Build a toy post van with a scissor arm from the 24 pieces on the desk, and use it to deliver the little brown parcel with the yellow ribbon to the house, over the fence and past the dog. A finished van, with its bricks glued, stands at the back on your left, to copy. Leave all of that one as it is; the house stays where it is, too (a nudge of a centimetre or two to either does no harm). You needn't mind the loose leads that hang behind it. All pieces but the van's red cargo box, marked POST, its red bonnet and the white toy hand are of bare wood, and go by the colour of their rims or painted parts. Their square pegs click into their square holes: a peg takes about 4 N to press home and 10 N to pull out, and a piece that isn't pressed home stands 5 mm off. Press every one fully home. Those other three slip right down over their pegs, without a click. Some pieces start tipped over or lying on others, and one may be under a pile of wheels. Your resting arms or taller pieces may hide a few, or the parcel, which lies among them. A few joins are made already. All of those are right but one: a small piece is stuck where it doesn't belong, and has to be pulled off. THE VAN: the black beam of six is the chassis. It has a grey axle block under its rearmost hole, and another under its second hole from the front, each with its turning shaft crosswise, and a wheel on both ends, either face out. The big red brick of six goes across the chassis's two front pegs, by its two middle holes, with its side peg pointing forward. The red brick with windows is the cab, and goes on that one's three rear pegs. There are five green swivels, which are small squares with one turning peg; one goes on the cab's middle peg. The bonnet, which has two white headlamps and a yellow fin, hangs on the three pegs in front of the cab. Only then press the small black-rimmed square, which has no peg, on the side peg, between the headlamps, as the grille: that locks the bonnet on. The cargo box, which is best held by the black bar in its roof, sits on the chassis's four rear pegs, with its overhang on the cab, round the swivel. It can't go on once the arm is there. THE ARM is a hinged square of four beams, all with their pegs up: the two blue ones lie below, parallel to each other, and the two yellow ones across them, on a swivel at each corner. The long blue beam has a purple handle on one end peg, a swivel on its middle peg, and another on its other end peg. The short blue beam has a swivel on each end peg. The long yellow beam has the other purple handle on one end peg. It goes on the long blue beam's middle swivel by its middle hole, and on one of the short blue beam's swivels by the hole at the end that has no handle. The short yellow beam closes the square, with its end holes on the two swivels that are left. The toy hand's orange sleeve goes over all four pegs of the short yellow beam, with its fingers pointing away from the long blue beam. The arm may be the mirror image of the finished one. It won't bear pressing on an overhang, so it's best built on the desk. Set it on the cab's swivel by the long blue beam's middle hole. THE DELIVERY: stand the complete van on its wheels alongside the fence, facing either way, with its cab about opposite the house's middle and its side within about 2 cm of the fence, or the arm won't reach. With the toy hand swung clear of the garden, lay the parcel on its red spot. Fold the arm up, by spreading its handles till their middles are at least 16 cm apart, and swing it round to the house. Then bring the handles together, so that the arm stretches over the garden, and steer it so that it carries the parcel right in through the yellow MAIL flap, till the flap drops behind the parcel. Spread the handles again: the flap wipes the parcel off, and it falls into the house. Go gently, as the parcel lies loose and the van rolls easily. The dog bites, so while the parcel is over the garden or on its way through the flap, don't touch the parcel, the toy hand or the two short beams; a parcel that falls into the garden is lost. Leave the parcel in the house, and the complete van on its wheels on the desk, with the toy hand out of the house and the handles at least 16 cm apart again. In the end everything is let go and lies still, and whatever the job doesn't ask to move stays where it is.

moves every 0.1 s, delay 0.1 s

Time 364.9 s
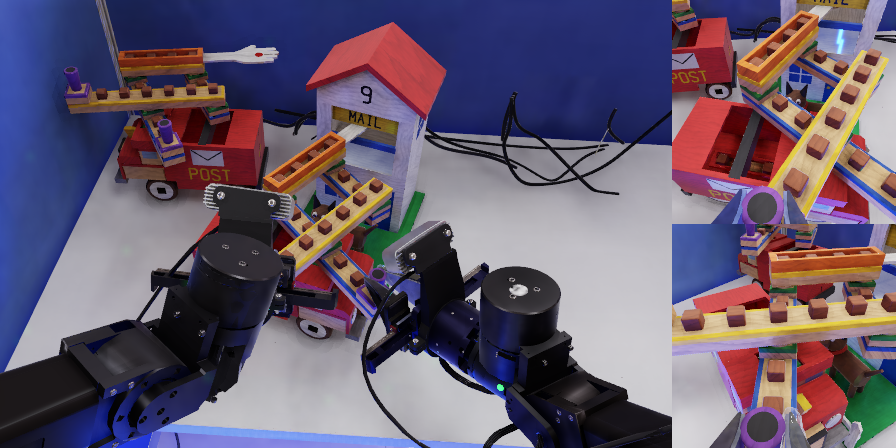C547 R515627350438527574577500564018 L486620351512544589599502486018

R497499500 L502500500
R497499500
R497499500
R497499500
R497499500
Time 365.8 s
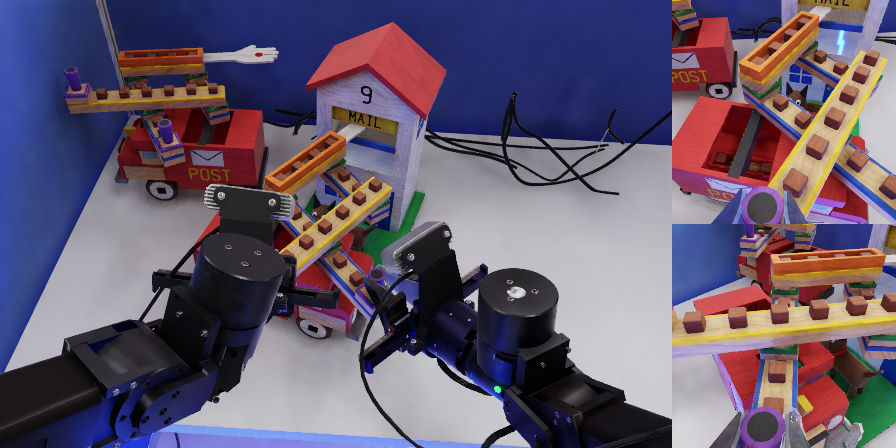C547 R514627350438526574577500564018 L486620351512544589599501486018

R500499500500498500500 L500499500
R501499501500497500500 L499499501500502500500
R503500503500495500500 L498500502500504501500
R505500504500495499500 L497500503500506501500
R508500506500494499500 L497500503500506501500
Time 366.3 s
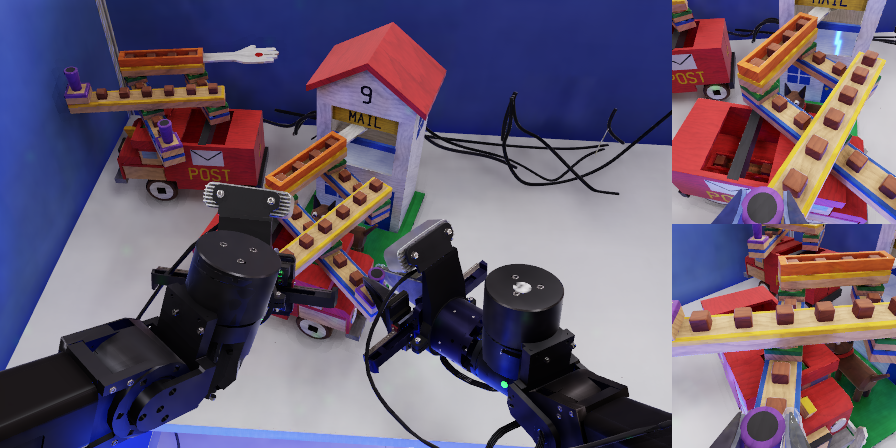C547 R515627350434526571573501568018 L486619352514544589599501484018

R510500508500494499500 L497500503500506501500
R511500509501494499500 L497500502500504501500
R511500510501494498500 L498501501500503500500
R510500510501497498500 L498501500
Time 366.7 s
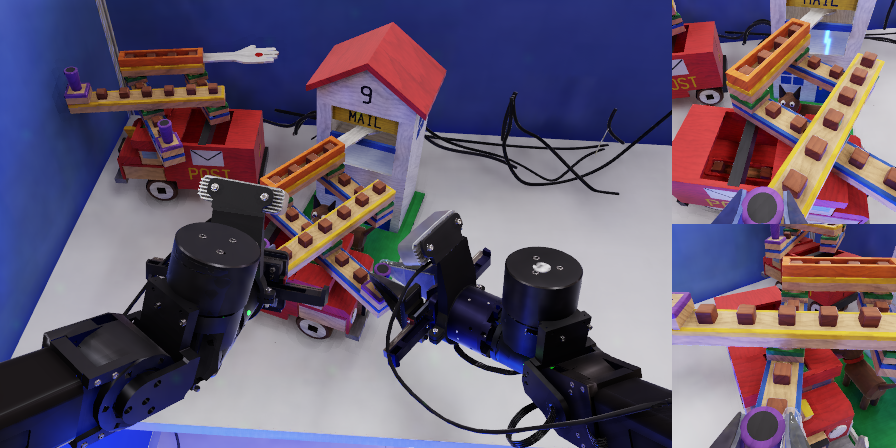C547 R516626351427525563565501576018 L485619353519544588598501479018

R509501509500499498500
R508501508
R507501506501503498500
R507501506501504499500
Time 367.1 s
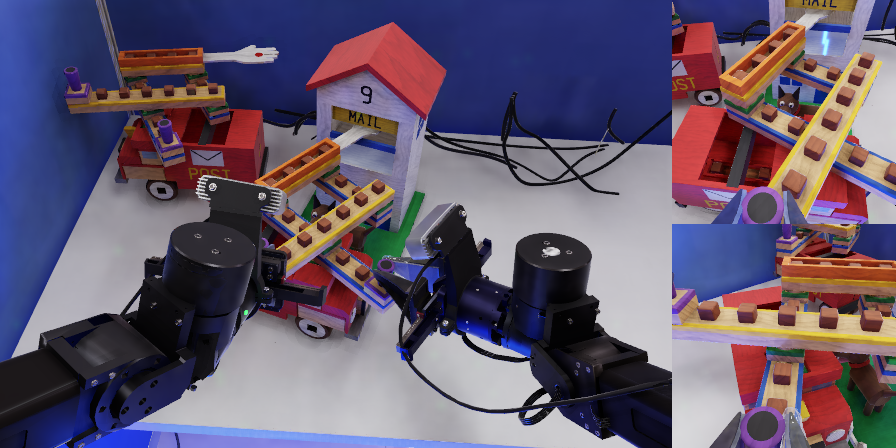C547 R517626352423526558561501579018 L485619353520544588598500478018

R507500506501504499500
R507500506501504499500
R506500505500504499500
R506500505500503499500
R505500504500503499500
R504500504
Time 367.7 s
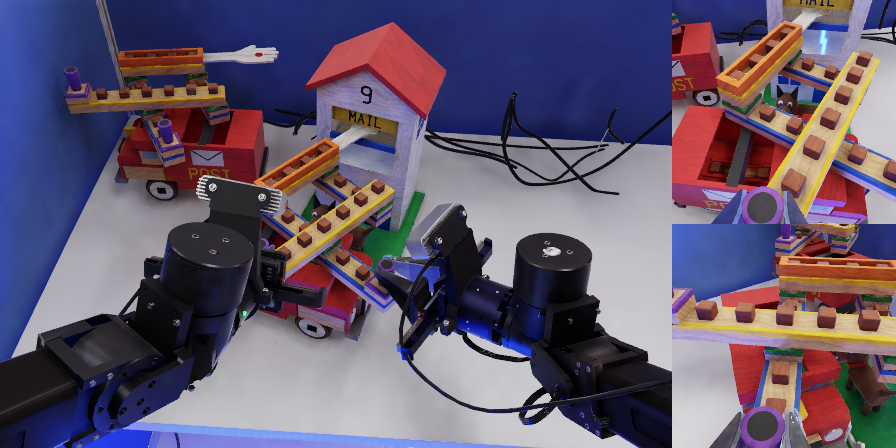C547 R517626353423526559561501579018 L485619353520544588597501477018

R504500503
R503500503
R502500502
hold
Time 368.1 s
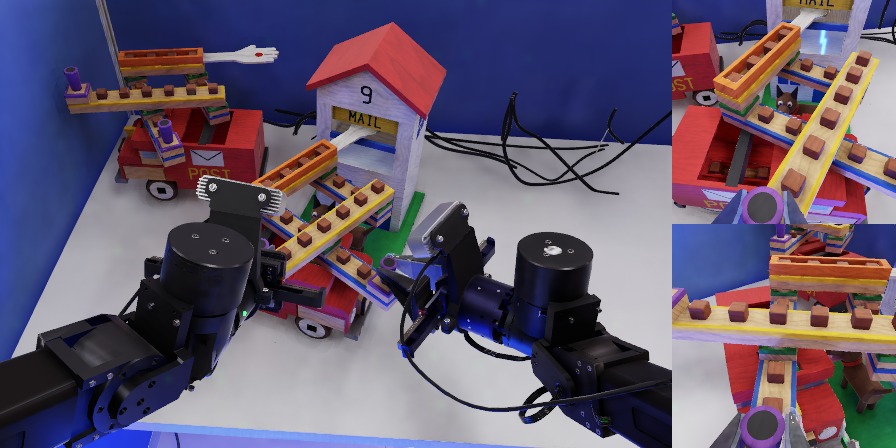C547 R518626353425526560562500578018 L485619353520544588597501477018

hold
hold
hold
hold
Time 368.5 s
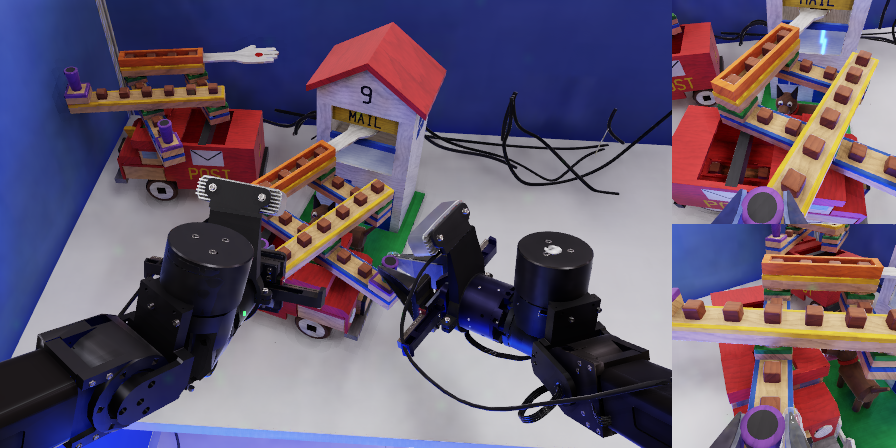C547 R518627354425526561563500577018 L485619353520544588597501477018

R500501500500498500500 L500500500500501501500
R501501501
R502500503500495500500 L499501500
R503500505500493500500 L499500501500501500500
R504500508500491500500
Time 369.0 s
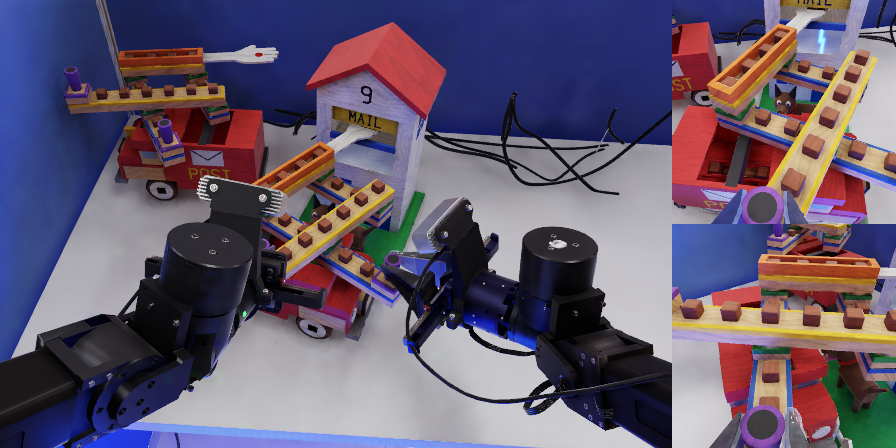C547 R520626355423527559561500579018 L485619353521544587597501476018

R505500509501490500500 L499500501500501500500
R505501511501488500500 L500500500
R505500513501487500500 L501500499500499500500
R505500515501486500500 L502500498500497500500
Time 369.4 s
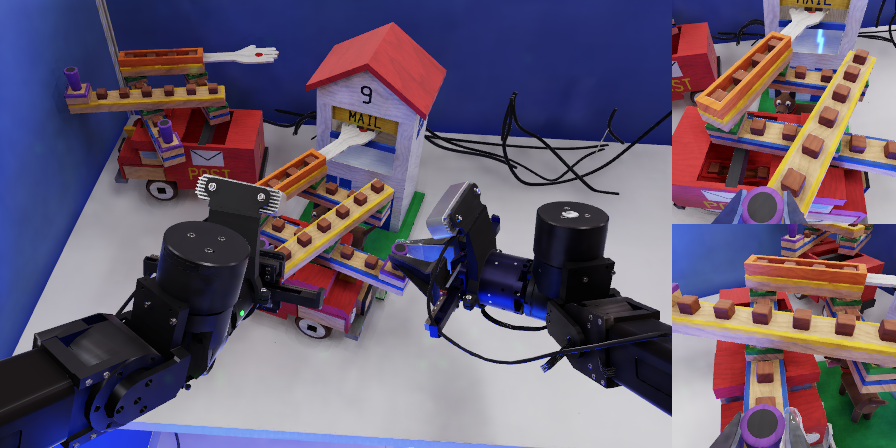C547 R522626359417526548550501586018 L485619353522544587597501475018

R505500516501485500500 L502500497500496500500
R503500517501484500500 L503500498500495500500
R502500516501484500500 L502500499500495500500
R500500514500485500500 L502500499500495499500
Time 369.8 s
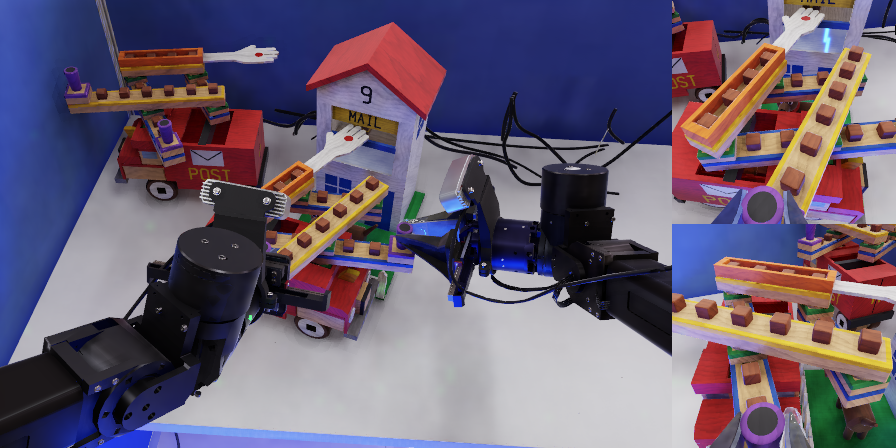C547 R524626367410526533535500594018 L486619352518544588598501479018

R499500512500485500500 L502500499500495499500
R497500509500486501500 L502500499500494499500
R497500506500487502500 L502500499500495499500
R497500503500490502500 L501500500500496499500
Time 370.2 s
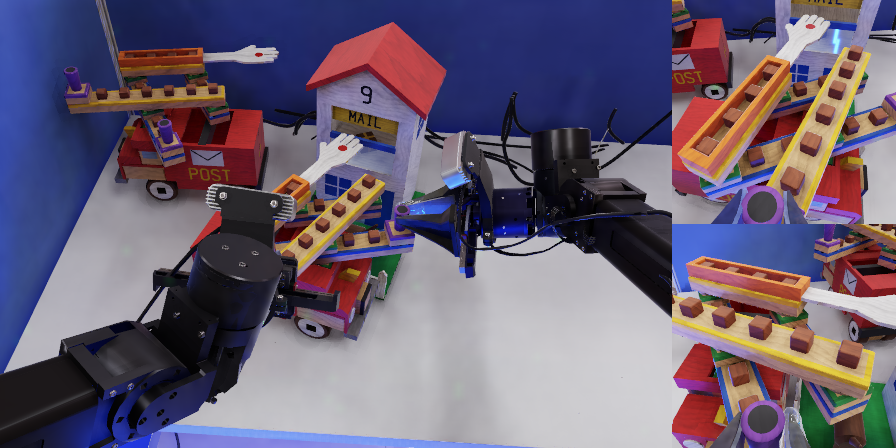C547 R524626373406528519520499598018 L487620351513544589599501485018

R498500501500493502500 L500499500500496500500
R498500499500495502500
R498500498499497502500
R499500497 L499499502
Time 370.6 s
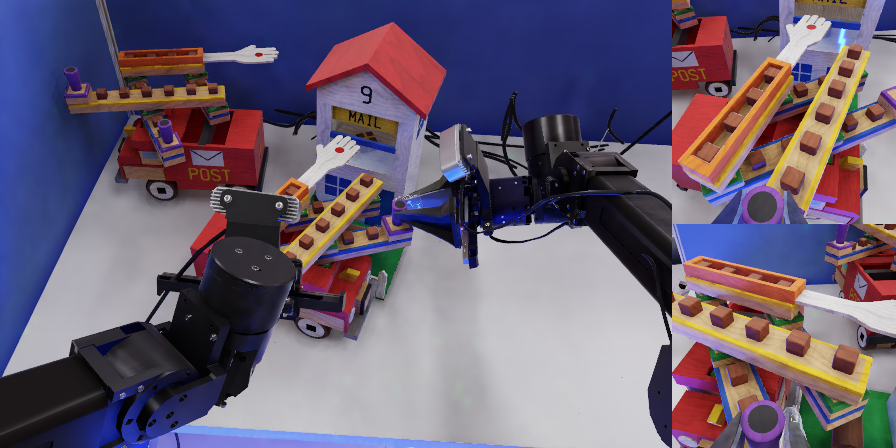C547 R523626375405528513513499599018 L487620350511544589599502487018

R499500497 L499499502
R499500497 L499499502
R498499497
R498499497
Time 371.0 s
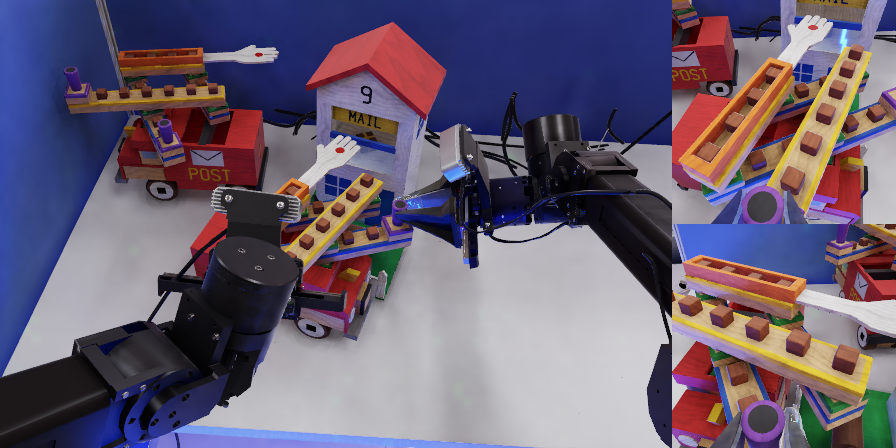C547 R523626375405528513513499599018 L487620350510544589599502488018

R499499497
R498499497
R498499497
R498499498
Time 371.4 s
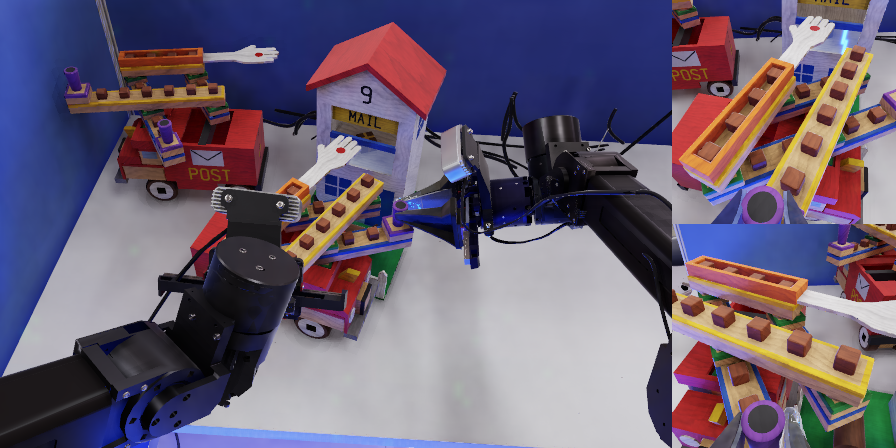C547 R523626375404527512513499599018 L487620350510544589599502488018

R498499498
R499499498
R499499498
hold
hold
